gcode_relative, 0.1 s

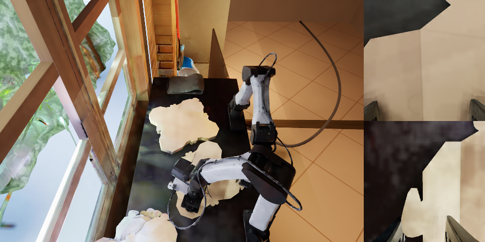R 27 101 50, 27 28 -92, 94 -31 18, 36. L 232 178 15, 10 -4 -99, -32 -95 1, 76. Camera 256 606 936, 3 -69 -72, -100 -4 0

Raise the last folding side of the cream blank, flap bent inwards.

T1 G91 G1 X0.5 Y-0.9 Z-0.6 A0.0 B0.0 C0.0 S36.2
T2 G91 G1 X0.0 Y0.0 Z0.0 A0.0 B0.0 C0.0 S76.0
